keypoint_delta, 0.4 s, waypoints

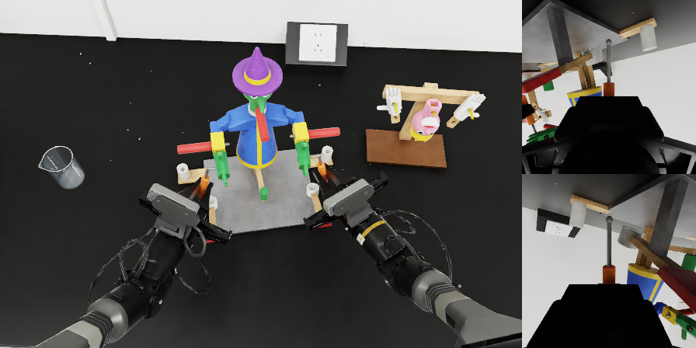R 121 712 399, -45 15 88, -86 21 -47, 13. L -95 710 367, 34 21 92, -91 -19 38, 13. Camera 824, 1 87 49, 100 -1 0

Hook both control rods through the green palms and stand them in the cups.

R494466500488502495511498508 L505466502510505494486502504
